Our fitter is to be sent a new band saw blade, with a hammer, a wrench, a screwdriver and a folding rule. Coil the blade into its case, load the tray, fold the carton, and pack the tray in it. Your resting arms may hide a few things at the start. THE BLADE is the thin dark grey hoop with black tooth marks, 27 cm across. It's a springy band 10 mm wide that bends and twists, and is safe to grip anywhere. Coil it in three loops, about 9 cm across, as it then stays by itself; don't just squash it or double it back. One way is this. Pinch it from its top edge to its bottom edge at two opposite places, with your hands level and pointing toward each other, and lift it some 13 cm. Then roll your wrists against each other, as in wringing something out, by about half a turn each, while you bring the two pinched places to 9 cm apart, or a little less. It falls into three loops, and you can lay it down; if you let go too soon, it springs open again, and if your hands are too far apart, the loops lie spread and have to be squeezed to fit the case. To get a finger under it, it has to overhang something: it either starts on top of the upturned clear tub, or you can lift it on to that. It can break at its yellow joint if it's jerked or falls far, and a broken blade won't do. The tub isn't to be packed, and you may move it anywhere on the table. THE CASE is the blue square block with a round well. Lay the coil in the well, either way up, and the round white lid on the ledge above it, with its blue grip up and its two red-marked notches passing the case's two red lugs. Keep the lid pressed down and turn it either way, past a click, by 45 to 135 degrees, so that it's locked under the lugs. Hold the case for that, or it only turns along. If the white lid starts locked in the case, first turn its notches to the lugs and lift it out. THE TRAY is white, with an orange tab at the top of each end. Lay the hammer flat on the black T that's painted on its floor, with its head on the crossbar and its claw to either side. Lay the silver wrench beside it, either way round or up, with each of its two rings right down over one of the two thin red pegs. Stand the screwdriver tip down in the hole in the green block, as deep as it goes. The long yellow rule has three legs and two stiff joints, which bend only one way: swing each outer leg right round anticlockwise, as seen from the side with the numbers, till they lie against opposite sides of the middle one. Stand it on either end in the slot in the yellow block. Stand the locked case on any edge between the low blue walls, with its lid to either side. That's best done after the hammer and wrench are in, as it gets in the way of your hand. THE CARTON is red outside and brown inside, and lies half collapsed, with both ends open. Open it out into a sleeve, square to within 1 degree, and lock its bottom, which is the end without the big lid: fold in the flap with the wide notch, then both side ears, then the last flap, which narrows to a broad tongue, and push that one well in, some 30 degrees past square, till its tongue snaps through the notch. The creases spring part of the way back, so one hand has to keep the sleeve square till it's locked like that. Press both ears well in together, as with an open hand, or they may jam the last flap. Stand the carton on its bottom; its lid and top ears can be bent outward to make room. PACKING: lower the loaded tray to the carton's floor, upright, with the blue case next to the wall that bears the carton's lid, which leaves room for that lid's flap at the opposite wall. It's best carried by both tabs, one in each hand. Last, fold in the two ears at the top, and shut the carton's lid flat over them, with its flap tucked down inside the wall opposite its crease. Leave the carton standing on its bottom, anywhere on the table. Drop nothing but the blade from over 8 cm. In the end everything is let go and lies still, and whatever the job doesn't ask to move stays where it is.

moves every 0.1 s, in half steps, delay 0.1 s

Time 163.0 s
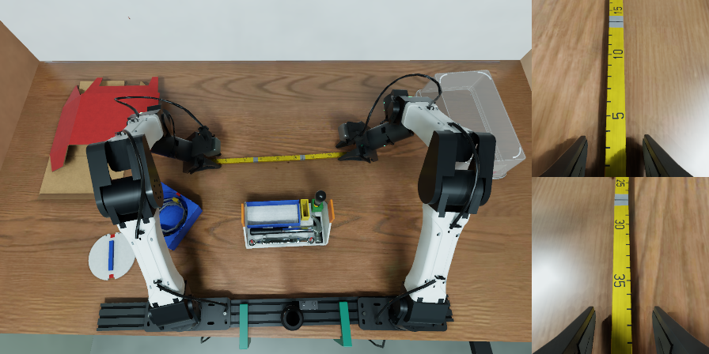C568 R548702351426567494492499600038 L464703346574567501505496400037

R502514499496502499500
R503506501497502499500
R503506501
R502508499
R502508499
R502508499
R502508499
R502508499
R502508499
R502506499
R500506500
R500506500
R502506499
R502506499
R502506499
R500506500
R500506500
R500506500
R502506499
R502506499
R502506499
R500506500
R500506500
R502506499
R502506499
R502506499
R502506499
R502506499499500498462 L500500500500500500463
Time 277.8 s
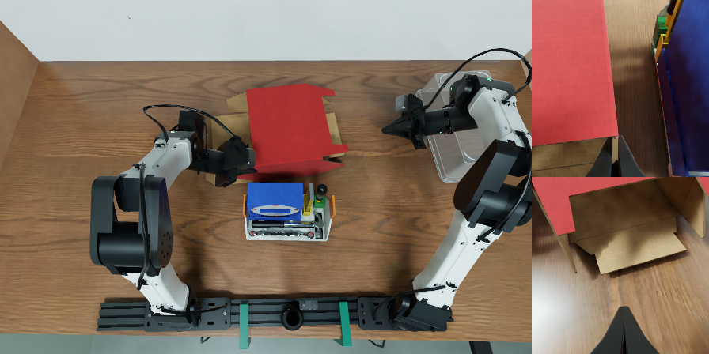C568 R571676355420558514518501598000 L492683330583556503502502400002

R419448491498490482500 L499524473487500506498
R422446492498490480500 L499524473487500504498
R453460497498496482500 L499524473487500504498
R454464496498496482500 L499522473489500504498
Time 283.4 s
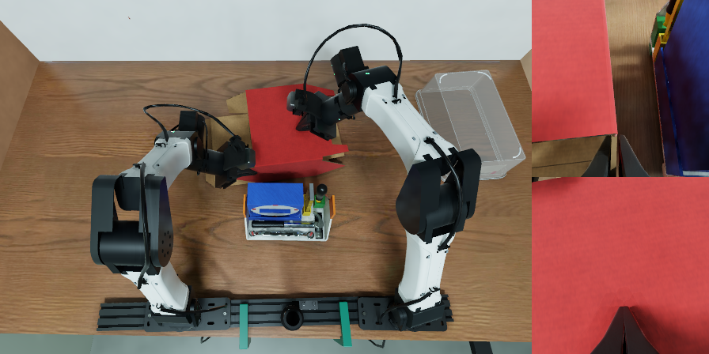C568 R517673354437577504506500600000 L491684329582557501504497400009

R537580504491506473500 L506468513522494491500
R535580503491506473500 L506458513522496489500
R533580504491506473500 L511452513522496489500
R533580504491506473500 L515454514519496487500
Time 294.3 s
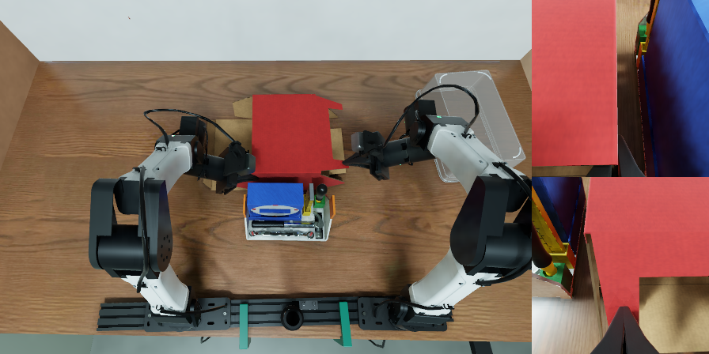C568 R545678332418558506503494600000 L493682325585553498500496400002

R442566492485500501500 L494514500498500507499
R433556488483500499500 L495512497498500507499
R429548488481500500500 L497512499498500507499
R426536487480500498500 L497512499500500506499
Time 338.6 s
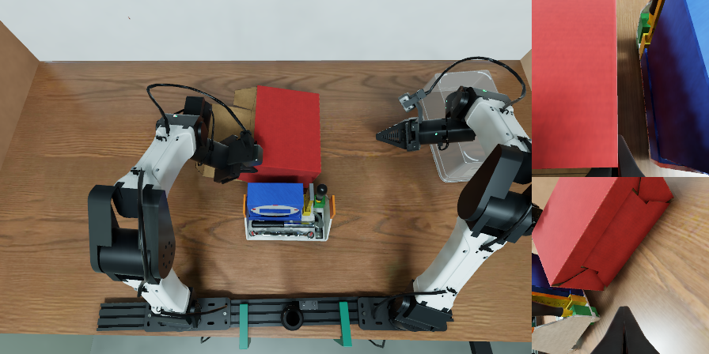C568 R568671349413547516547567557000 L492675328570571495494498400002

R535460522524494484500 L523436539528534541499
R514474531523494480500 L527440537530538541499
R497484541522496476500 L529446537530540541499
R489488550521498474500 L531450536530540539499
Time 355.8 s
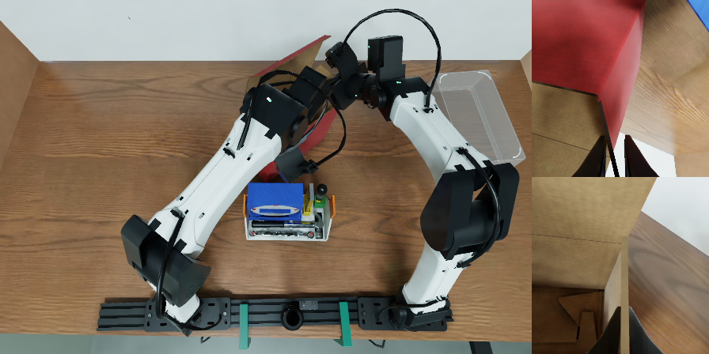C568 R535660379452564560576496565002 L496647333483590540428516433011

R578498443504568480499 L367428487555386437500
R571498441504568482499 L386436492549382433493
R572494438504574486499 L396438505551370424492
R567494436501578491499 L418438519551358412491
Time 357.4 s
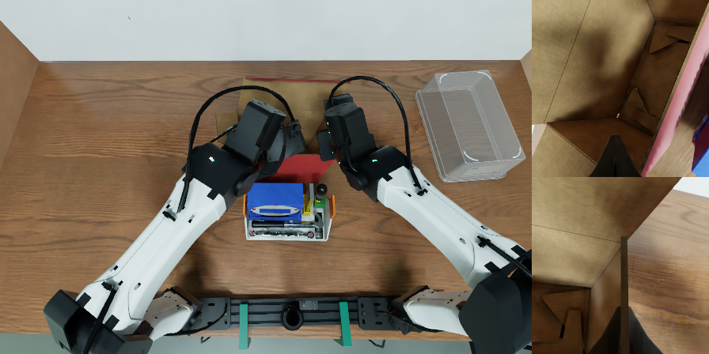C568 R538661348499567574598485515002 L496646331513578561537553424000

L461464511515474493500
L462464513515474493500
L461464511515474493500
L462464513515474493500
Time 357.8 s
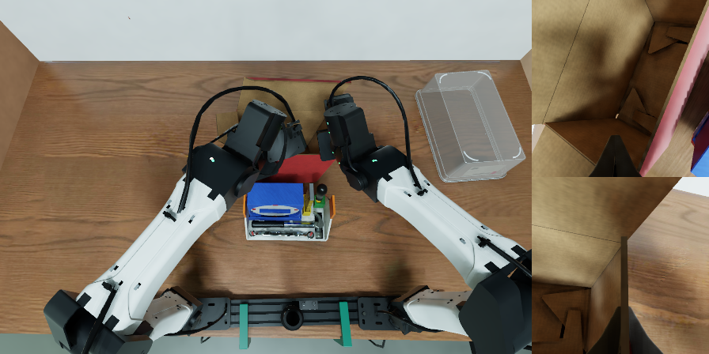C568 R538661348499567574598485514002 L496646331514578561537553424000

L460464513515474493500
L460464511515474493500
L460464511515474493500
R491500497 L453450511520456477500
R483500493501502497499 L447436511522438459500
R477500489 L440422509527422442500
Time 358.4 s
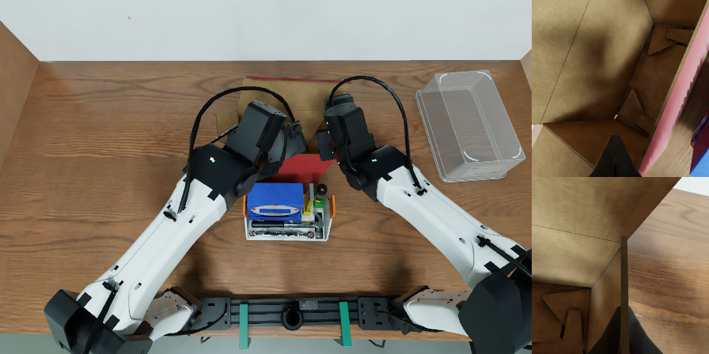C568 R537661348500567574598485514002 L496646331515578561540552425000

R477502487504504499499 L435410509530412431500
R487502481502508499499 L433420514529408427500
R496504474499510498499 L432432518527408424500
R503504472499514498499 L434450524525408422500
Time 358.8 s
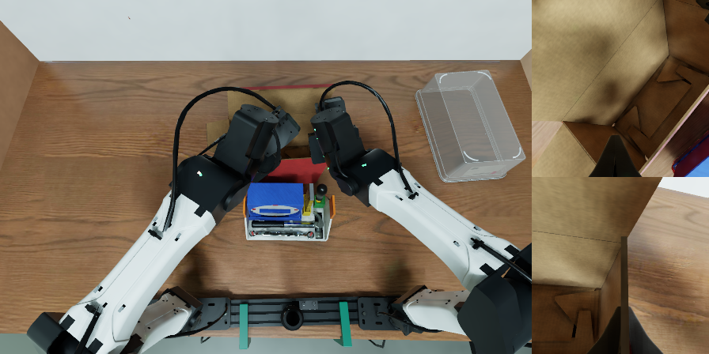C568 R533660346501566575598485512002 L496640331519568571570541442000

R504504467500514500499 L437460525524410418500
R504504463500514500499 L437464527524412418500
R506504460500512500499 L437466525524414418500
R506504468498510501499 L436462517520428439500
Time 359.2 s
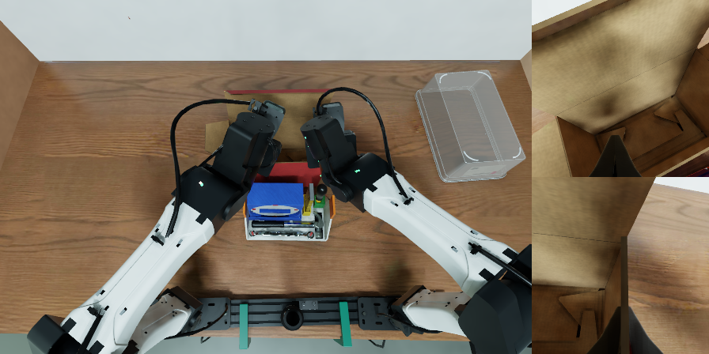C568 R532660342506565575599484506002 L495640335519558579593516467000

R510504480500506500499 L435458509517442456500
R512504485 L439452506518454471500
R510506486 L441450505518460477500
R510506486 L443450506517464482500
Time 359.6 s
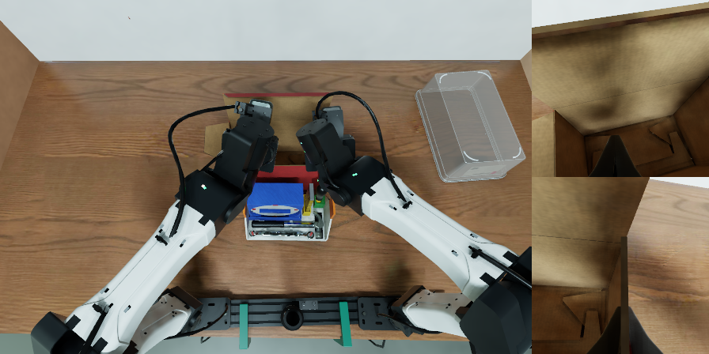C568 R532660340508566575599484503002 L494641336516555582598502480000

R510506486 L445450506518464484500
R510506486 L445450506516466484500
R510506486 L445450506516466484500
R510506486 L445450506516466486500
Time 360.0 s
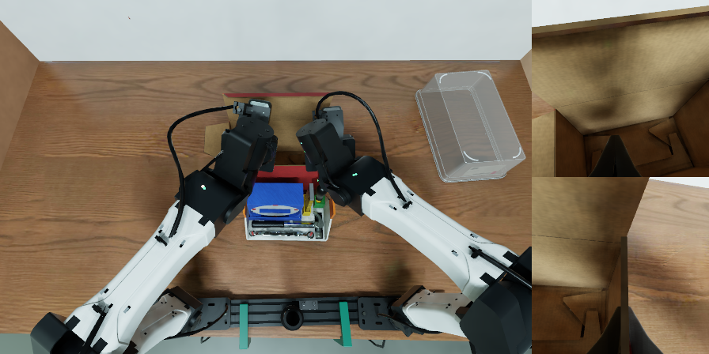C568 R532660340508566575599485503002 L494641336515555582598501481000

R509506489 L445450506516466486500
R506506492 L445450506516466486500
R503506495 L447450505516468486500
R501506497 L447450505516468486500
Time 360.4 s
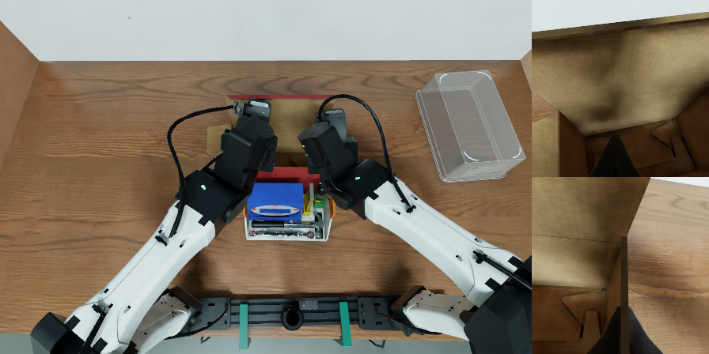C568 R534660339509565575599484502002 L494641336515555582598501481000

R499506498 L447450505516468486500
R499506498 L447450505516468486500
R501506497 L447450505516468486500
R501506497 L451456506515470487500
R501506497 L460472507511474490500
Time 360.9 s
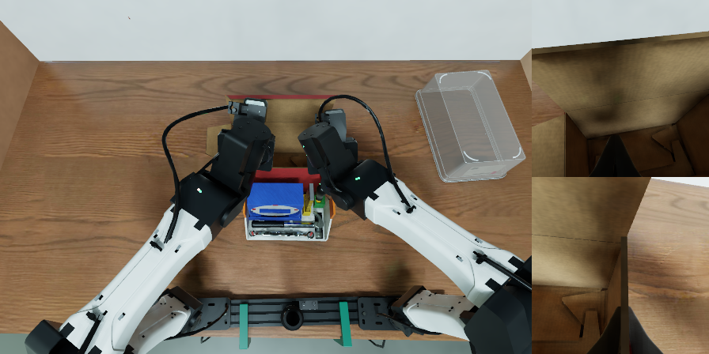C568 R534660339509565575599484502002 L492638335514552585599499485000

R499506498 L469486508506480494500
R499506498 L475492508503484497500
R499506498 L477494506503486497500
R500506500 L477494506503486497500
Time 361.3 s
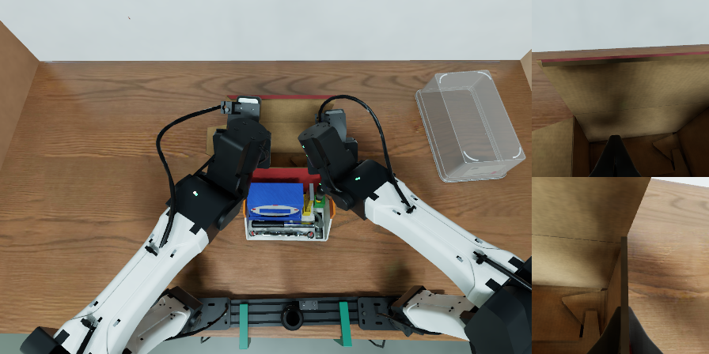C568 R534660339509565575599484502002 L491636336511549586599496489000

R500506500 L477494506503486497500
R499506498 L477494506503486497500
R500506500 L477494506503488497500
R500506500 L477494506503488497500
R499506498 L482496504502490499500
R500506500 L487496504502490499500
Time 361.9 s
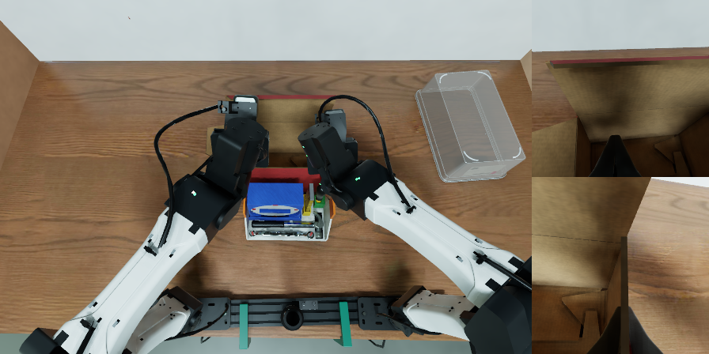C568 R534660339509565575599484502002 L489636336510549587599496491000

R500506500 L487496504502492499500
R500506500 L489498504502492499500
R499506498 L489498504502492499500
R499506498 L489498504502494499500
R500506500 L489498504501494497500
R500506500 L491498503501494497500
R500506500 L491500524501492497500
R500506500 L492504547501492497500
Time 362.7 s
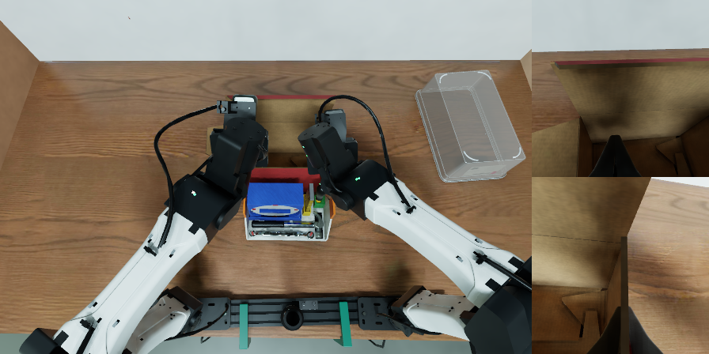C568 R534660339509565575599484502002 L489635336509548587600496492000

R499508496497500503499 L493508568500492500500
R500512494496498506499 L498504577
R499514492495498510499 L502494575
R499516492493498511499 L503492573
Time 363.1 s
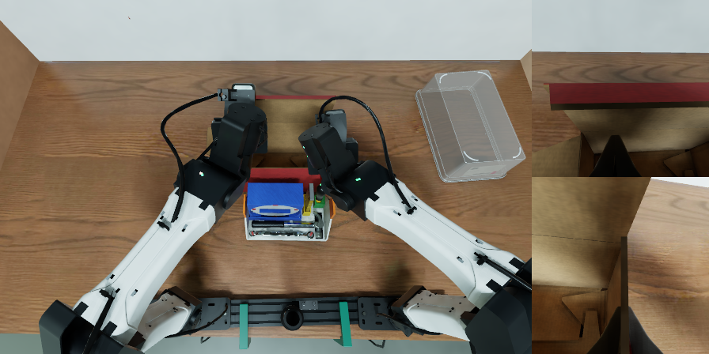C568 R534660338509565576599485502002 L488638345505549587600496496000

R495520491490496514499 L503496566
R492522490489494516499 L502500565
R492524488487492517499 L500504563
R491526486486492515499 L498504564500500500500
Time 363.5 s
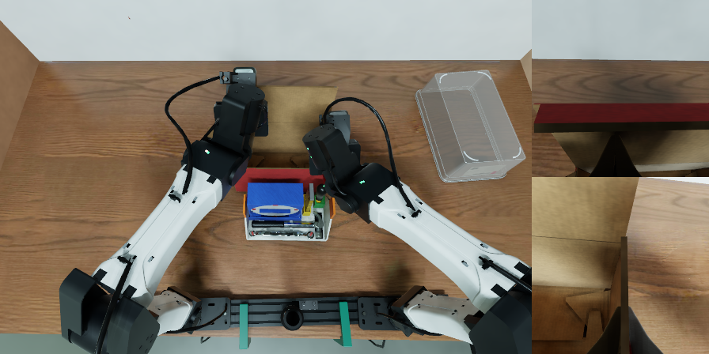C568 R534660338506565576599489501002 L488639355505549587600495497000

R489528485486490515499 L497506562
R491530484486490515499 L497504562
R489532485485490532499 L499498547
R488534483484492547499 L497494530
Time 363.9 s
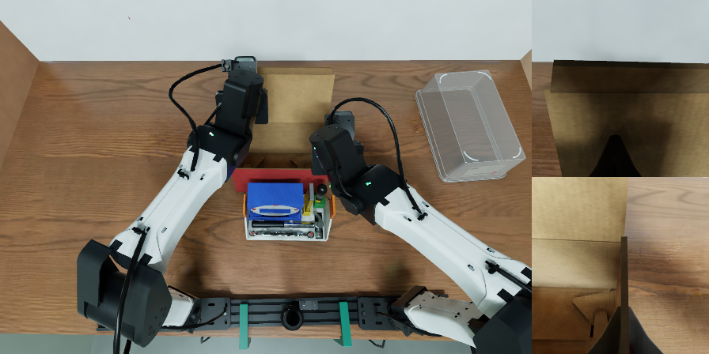C568 R534660338501565576600497502002 L488642363505550586600495497000

R488536483483492558499 L498488520
R485538482481492563499 L497488518
R484540482482490565499 L496488518
R484540482482492567499 L497488518
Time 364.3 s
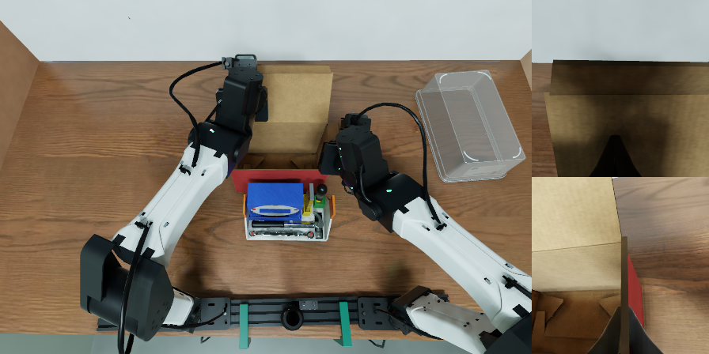C568 R534659337480562576596527503002 L488642364506550586600495496000

R486542484482494565499 L497484491
R486542484481494563499 L494480464500498500500
R489532491484496522499 L494476430498500501500
R492520496488500483499 L491470408498498501500
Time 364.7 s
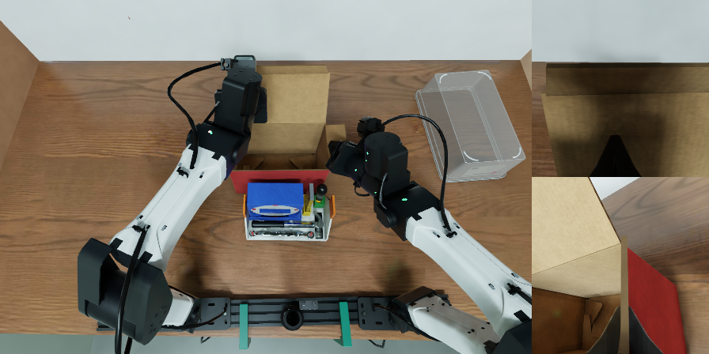C568 R535660338461552576582557503002 L487642361506551586600496496000

R496506508495502453499 L495472403497498499514
R501494516503504438499 L496480404495496497505
R503496516504504454525 L491496408491492497500
R505498515504504473525 L490506413485492494500
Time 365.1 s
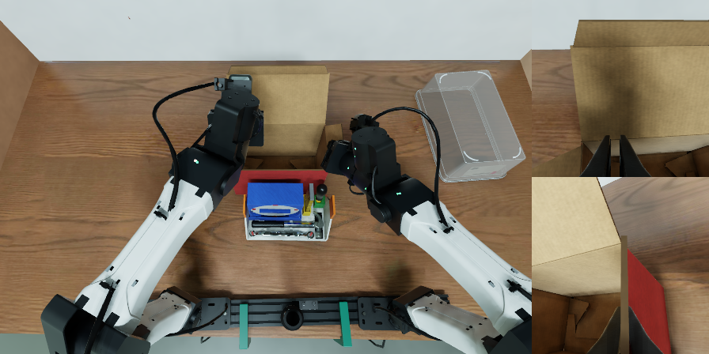C568 R534661337472562574591541501006 L486637345507554584600496494004

R513474500506504487516 L489512415484490495509
R518436485513504496500 L491512416483488493509
R519414468515502499500 L491512416483488493510
R521400461517502501500 L490512419485488492505
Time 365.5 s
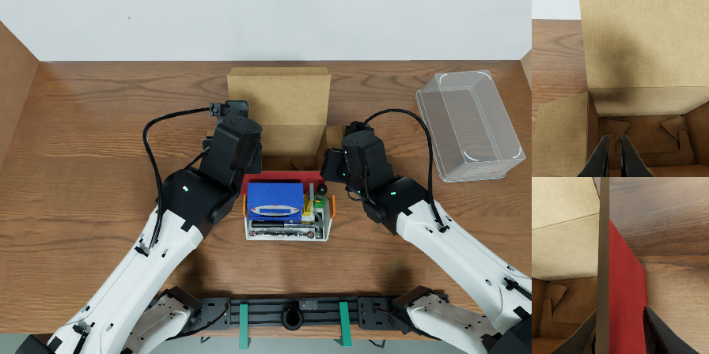C568 R536664332478569569595531499026 L485639329506563577600495496010

R518406441505502490500 L490514419485488492507
R513410426494502481500 L492516418483488493505
R503406425492504477500 L496522430484486495507
R497400434497506478500 L499528441486486496505
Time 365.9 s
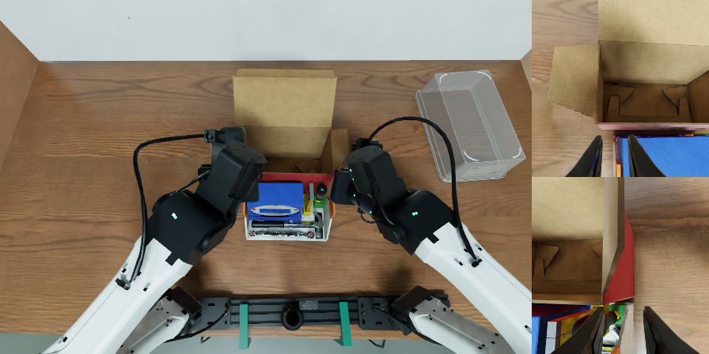C568 R540660315486580558598518499026 L484642314506572569600492499019

R486424452505508484500 L501538453489484499506
R478450471511508488500 L503546457488484502505
R473476482513510489500 L502546461489484504506
R470488485513510489500 L503546463491486505500
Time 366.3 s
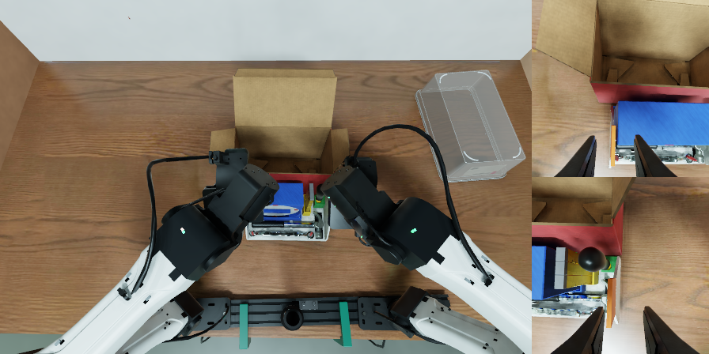C568 R538657301497587549600502502026 L486648305505577563600492502026

R477476501516512499500 L499532477495488504500
R488468515516512505500 L495520491497488505500
R495464523517510507500 L492508501501490504500
R492464521515508508500 L492506501501492504500
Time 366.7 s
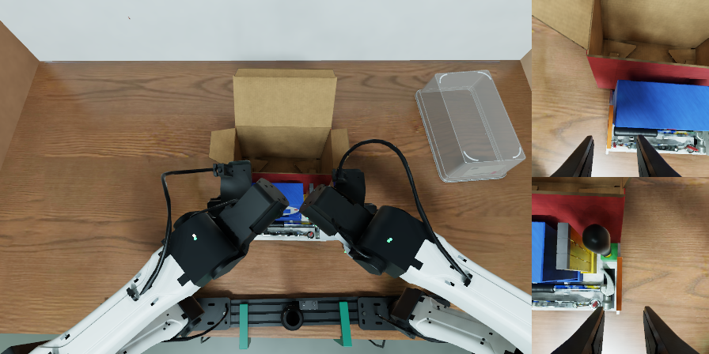C568 R536659298503587550600496501026 L487652301503580560600492506029

R492464520513506506500 L494506500500494506500
R492466520513504506500 L494506500500496506500
R490466520513504506500 L494506502500496506500
R490464520513504508500 L494506502502496506500
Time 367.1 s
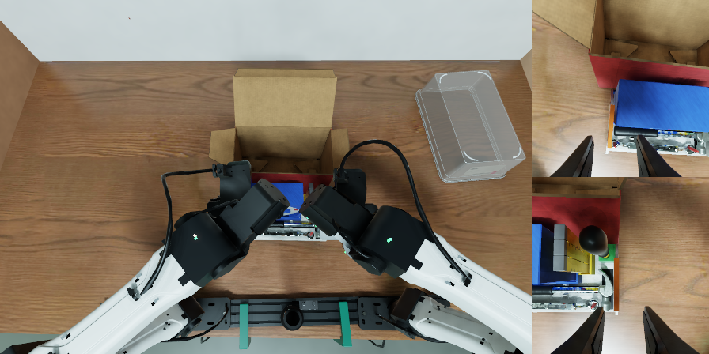C568 R536659298504587550600496500026 L487652301502580560599492507029

R490464520513504508500 L494506502502496506500
R490464520513504508500 L494506502500496506500
R490464520513504508500 L496506501500496506500
R490464520513504508500 L496506501500496506500
R489466518513504508500 L496506501502496506500
R490472516511502507500 L494504502
R494482508506502504500 L494504502502496506500
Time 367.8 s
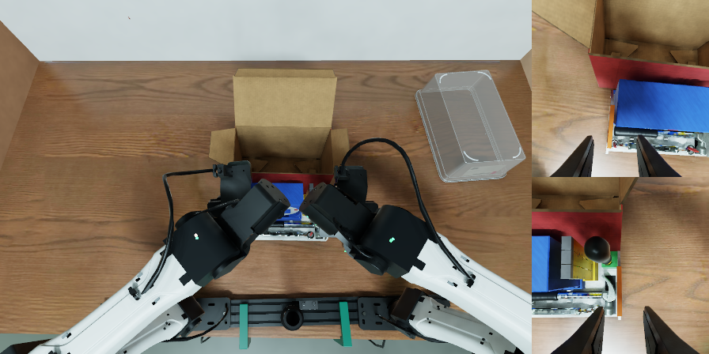C568 R536657300503585553600497498026 L487652301502580560599492507029

R494486506 L494504502
R494488506 L494504502
R496490506 L494504502
R495490504 L494504502
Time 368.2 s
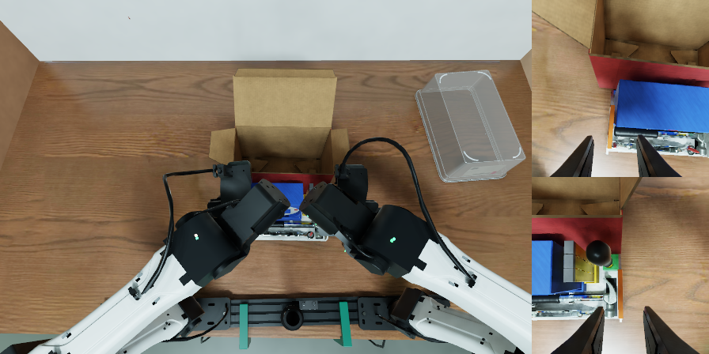C568 R536656300503584554600498498026 L487652301502579561599492507029

R495490504 L496506499
R495490504 L496506499
R496490506 L497504499
R495490504 L497504499
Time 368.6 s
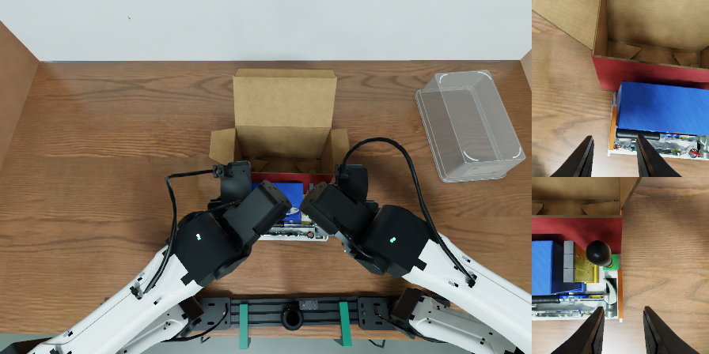C568 R536656300503584554600498498026 L486652302500579561599494508029

R495492504 L497504499
R497492503 L498504501
R497492503 L498504501
R497492503 L497504499
R499512509498500501500 L495524497493506504500
R502532512491500499500 L492546496487512506500
R503546509489500497500 L496556495485518507500
